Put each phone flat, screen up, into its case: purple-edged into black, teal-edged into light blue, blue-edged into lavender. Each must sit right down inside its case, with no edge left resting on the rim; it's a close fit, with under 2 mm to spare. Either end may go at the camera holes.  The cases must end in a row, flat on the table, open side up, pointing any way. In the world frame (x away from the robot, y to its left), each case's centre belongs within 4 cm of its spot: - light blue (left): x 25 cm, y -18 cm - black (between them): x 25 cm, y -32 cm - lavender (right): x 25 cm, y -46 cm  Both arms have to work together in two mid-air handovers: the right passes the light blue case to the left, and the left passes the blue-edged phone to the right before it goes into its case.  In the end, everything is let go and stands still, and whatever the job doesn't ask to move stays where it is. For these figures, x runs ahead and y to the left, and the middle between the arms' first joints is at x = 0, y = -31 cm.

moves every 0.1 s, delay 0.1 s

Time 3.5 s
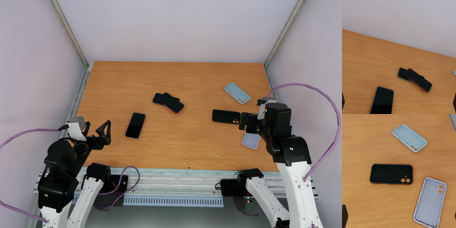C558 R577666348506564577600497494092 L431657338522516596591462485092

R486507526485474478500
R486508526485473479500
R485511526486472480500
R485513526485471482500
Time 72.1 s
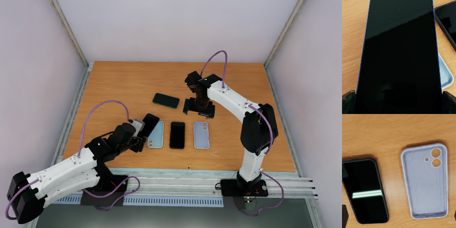C558 R526701369494599508597508479092 L462709347538570560587495452071

R476466499498533506500 L548481487504513499490
R480473499497530505500 L552480509506508497490
R486484498496525502500 L550483533506501495490
R488492499496522501500 L554481544508500492490
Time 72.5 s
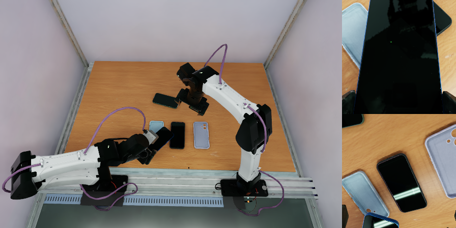C558 R515690371489599512586515452092 L474711336543576548576498435071

R491500498496518499500 L553476550509500489490
R494505499496515498500 L552472552510501487490
R498510499496510496500 L548473547510502488490
R501515500496506495500 L544475543509502489490
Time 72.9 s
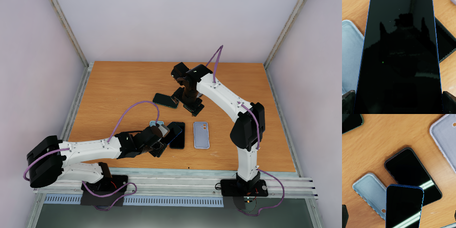C558 R511691372490599509577513438092 L485714346541577549577499436071

R503511500497503496500 L538476537509502490490
R504505500499502497500 L534476535508501491490
R504499499 L528475531508501491490
R504498499 L525476528508501492490
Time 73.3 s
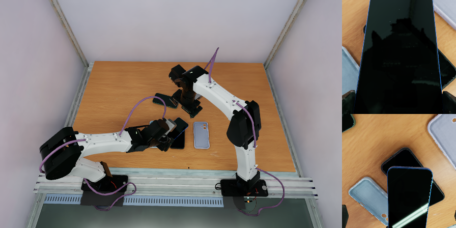C558 R510695372493600506575510435092 L492715352544576549576498435071

R504498499 L520476523508501492490
R504498499 L517477520508500493490
R504498499 L515477518507500493490
R504498499 L514477518507500493490
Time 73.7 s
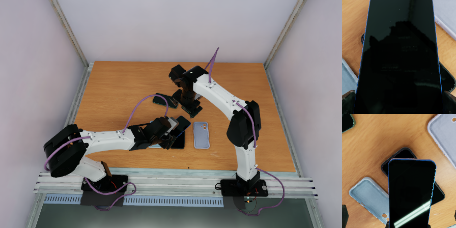C558 R510695372493600506575510434092 L494715354545575549576497435071

R504498500 L514477518507500493490
R504498499 L514477518507500494490
R503498499 L514477518507500494490
R503498499 L513477518507500494490
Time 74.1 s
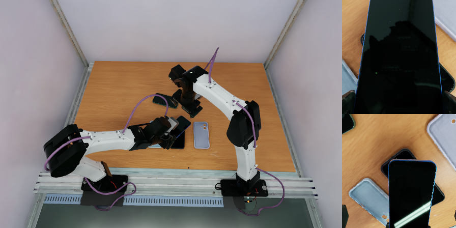C558 R511695372493600507575510434092 L495715354545575549576497435071

R503498499 L513478518507500494490
R503498499 L513478518507499494490
R503498499 L513479517507499494490
R502498499 L513479517507499494490
R502498499 L513478518507499494490
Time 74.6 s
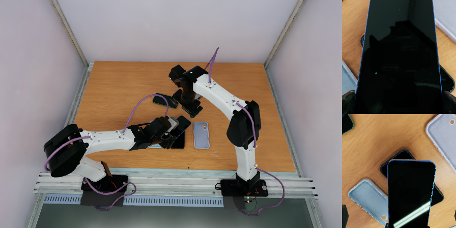C558 R511695372494600507575509434092 L495714355545575549575497434071

R501498500 L513478518507499494490
R501498500 L513478517507499494490
R501498500 L513478517507499494490
R500498500 L513478518507499494490
R500498500 L513478518507499494490
R500498500 L513478518507499494490
R500498500 L513478518507499494490
R500498500 L513477518507499493490
R500498500 L511479516507499494490
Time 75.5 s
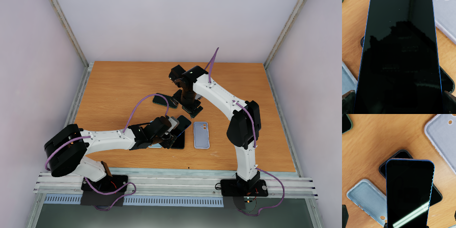C558 R511695372494600506575508434092 L496713355546574549576497435071

R500498500 L507485511505500496490
R500498500 L503492507503500498490
R500498500 L502493506503500499490
R500498500 L502493506503500498490
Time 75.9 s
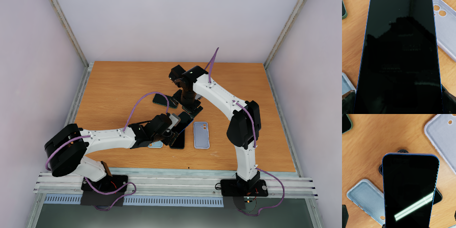C558 R511695372495600506575508434092 L497711357548571551575496435071

R500498500 L503493505503500498490
R500498500 L503493505503500498490
R500498500 L502494505
R500498500 L502494505
R500498500 L502494505
L502494505
L502494505
L502494505
L502494504
L502494505
L502495504
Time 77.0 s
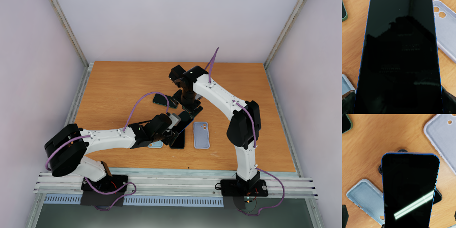C558 R511695372495600506575508434092 L498710358549570552575496434071

L501495504
L501495504
L501495504
L501496504
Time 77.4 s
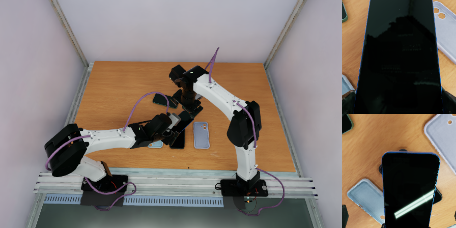C558 R511694371494600507575509434092 L498710358549570552575496434071

L501496503
R500507499497500499500 L501498502501500500490
R501514497495501497500 L500500500500500500490
R501523496493502496500
R500530495492502496500
R500535495491503495500
R500535495491502495500
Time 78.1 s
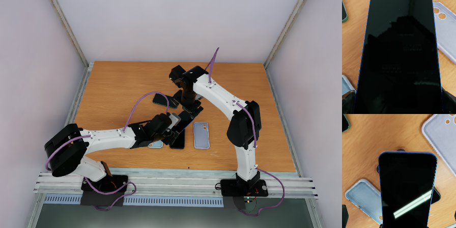C558 R512696371496600505574506434092 L498710358549570552575496434071

R498533497492502497500
R497530498494502498500
R496529499495501499500
R495529500496501500500
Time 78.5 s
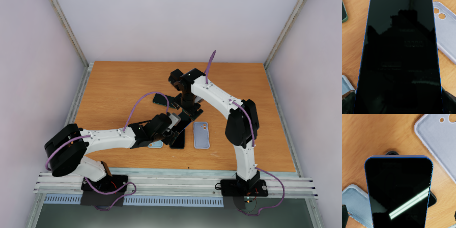C558 R513700370499600501574501433092 L498710358549570552575496434071

R495526500496501500500
R495526500496501500500
R495525501496501500500
R495526500496501500500
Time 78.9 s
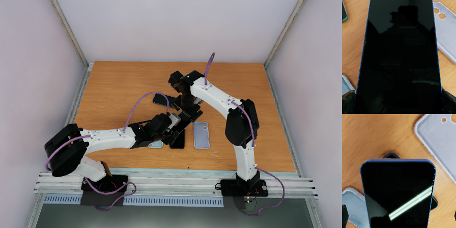C558 R513703370499600501574501433092 L498710358549570552575496434071

R496524500496501500500
R496522500496501500500
R496520500496501500500
R496519499496501500500
